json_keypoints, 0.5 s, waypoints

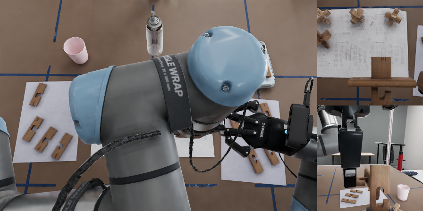R 342 -164 271, 30 94 -17, 95 -30 4, 28. L 307 -85 300, 3 2 -100, -1 -100 -2, 28. Camera 182 -25 809, 34 -1 -94, 0 -100 1
{"right": {"points": [305.7, -276.1, 291.5, 318.9, -156.4, 269.6, 364.6, -170.7, 271.5]}, "left": {"points": [302.7, -87.3, 419.7, 306.6, -108.5, 299.3, 306.9, -60.6, 300.4]}}

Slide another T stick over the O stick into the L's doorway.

{"right": {"points": [307.4, -268.5, 289.7, 334.1, -152.8, 269.8, 353.6, -158.9, 270.8]}, "left": {"points": [302.6, -87.3, 419.7, 306.5, -94.5, 299.5, 306.6, -74.4, 300.0]}}
